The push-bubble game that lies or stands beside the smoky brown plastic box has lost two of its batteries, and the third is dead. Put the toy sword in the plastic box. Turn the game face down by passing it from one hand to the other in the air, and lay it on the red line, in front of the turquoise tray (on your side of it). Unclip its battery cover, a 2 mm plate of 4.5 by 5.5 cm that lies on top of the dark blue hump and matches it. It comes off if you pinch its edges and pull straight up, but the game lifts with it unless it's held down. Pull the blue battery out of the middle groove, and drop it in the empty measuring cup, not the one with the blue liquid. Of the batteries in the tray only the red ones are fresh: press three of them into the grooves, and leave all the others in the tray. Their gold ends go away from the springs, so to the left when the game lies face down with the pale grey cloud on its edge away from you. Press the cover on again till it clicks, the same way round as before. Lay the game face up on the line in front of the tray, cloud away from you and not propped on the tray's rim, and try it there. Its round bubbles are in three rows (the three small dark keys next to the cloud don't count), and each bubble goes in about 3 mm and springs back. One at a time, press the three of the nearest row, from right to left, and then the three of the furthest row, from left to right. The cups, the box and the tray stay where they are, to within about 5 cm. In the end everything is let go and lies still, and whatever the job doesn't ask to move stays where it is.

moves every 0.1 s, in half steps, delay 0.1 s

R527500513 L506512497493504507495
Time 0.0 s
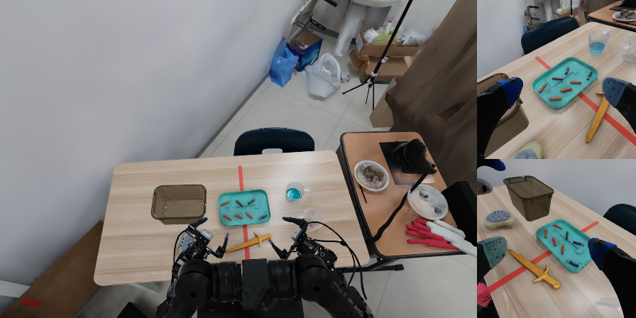C558 R531756333423521560560492580094e585725254 L480755334552522583582515445093e444730242

R554498524 L513526493486510515495
R573500536e544470543 L517530494484514516500
R548500523e542466537 L513520495491510511500
R544502521 L513520493491510509495
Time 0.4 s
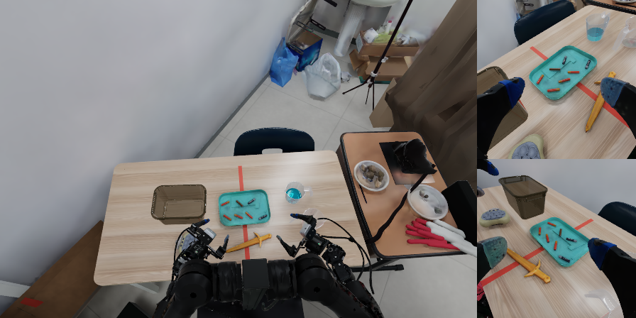C558 R542756338424522561560491579094e589722259 L482759334553533578578518440089e442731244

R552500522 L515528492486512515495e478500520
R571502534 L517532492484512516500e473502525
R544498523e528468539 L511518495491508509500
R544500521e530462543 L511518495489508509494
